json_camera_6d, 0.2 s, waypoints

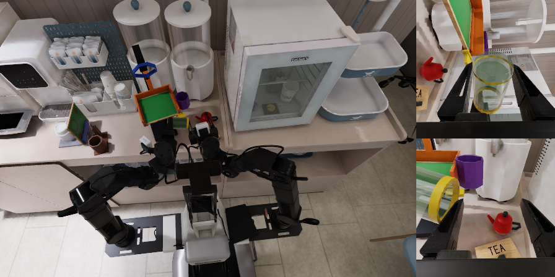R -36 -67 869, -26 -82 50, 96 -27 6, 71. L -142 -57 838, -1 -84 54, 10 -53 -84, 46. Camera 917, -2 -52 -86
{"right": {"position": [-0.036, -0.067, 0.869], "rotation": [-0.087, -0.501, -0.861, 0.961, -0.271, 0.061], "gripper": 0.071}, "left": {"position": [-0.142, -0.057, 0.838], "rotation": [-0.995, -0.045, -0.089, 0.099, -0.533, -0.840], "gripper": 0.046}}

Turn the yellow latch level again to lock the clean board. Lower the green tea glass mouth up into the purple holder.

{"right": {"position": [-0.061, -0.052, 0.865], "rotation": [-0.092, -0.495, -0.864, 0.927, -0.359, 0.108], "gripper": 0.074}, "left": {"position": [-0.113, -0.052, 0.830], "rotation": [-0.992, -0.129, -0.014, 0.079, -0.518, -0.852], "gripper": 0.000}}
